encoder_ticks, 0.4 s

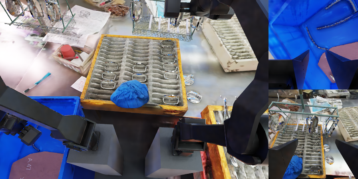R joints 1 71 75 -45 1 1, 355 -157 478, 75 -1 -66, 0 -100 1, 86. L joints 84 117 45 -2 8 110, 56 490 102, 17 25 -95, -42 -86 -29, 37. Camera -118 -1 737, 54 3 -84, 6 -100 1
2058,2855,2899,1533,2060,2055,86,3004,3384,2555,2025,2141,3298,37

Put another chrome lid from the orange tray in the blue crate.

2058,2855,2899,1533,2060,2055,86,2729,3250,2504,1920,2117,3238,37
